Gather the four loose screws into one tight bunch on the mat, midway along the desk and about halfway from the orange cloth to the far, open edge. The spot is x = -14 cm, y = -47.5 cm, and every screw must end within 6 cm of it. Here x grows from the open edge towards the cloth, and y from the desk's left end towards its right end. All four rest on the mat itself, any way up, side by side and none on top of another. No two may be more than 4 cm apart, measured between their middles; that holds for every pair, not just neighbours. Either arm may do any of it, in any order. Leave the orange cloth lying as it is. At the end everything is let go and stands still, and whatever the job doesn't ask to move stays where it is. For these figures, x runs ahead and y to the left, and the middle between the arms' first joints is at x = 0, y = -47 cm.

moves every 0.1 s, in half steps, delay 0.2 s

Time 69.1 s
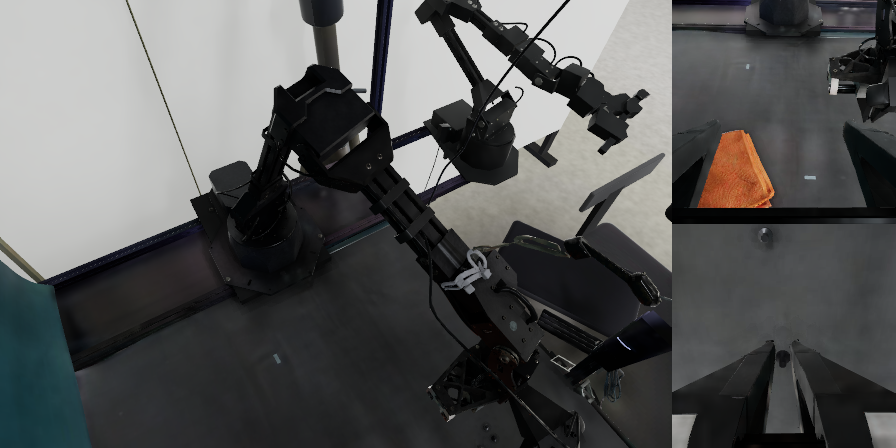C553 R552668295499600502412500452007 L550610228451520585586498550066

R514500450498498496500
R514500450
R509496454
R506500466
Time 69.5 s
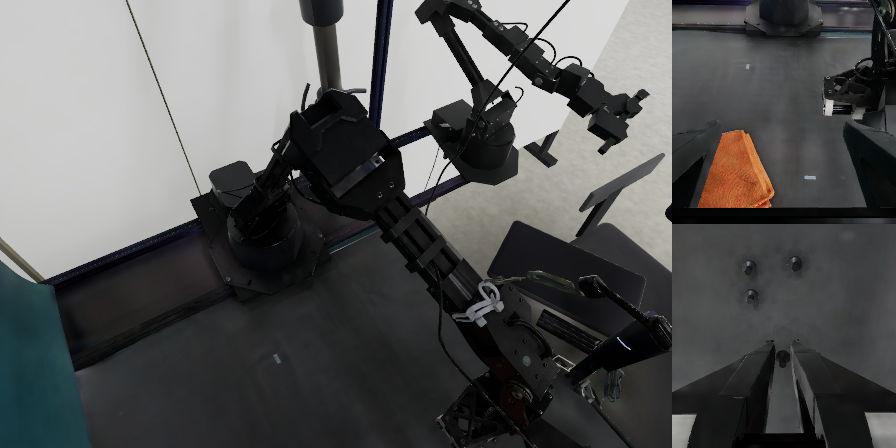C553 R554671288499600503413500451007 L550610228451520585586498550066

R506502478
R507504485
R508502486496498495500
R506502487496498495500
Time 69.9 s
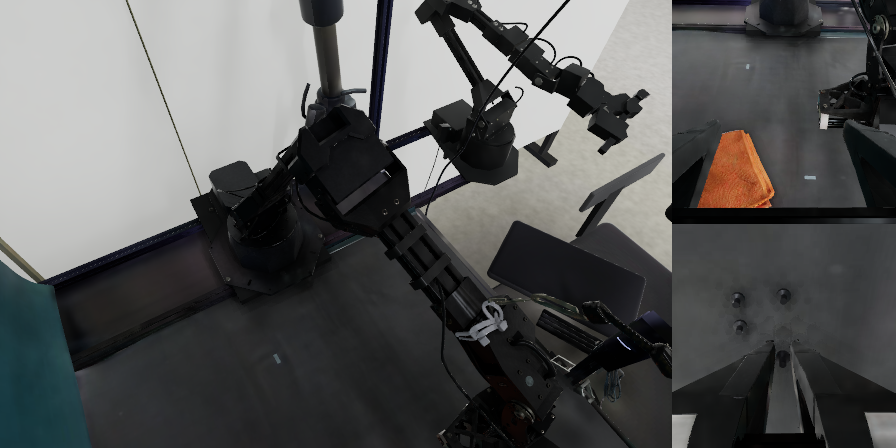C553 R554673284498600503413500451007 L550610228451520585586498550066

R504504489
R503502490
R502498492
R501492494
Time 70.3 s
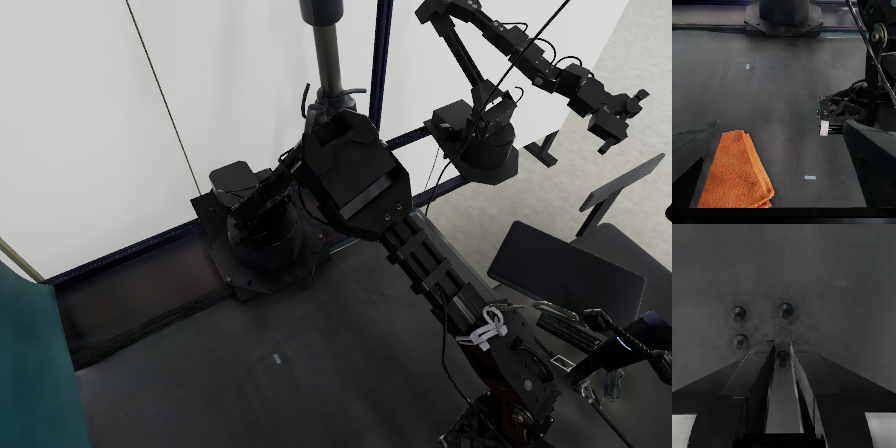C553 R555676284499600502413500451007 L550610228451520585586498550066

R501492494
R500492493
R499492495
R499492495
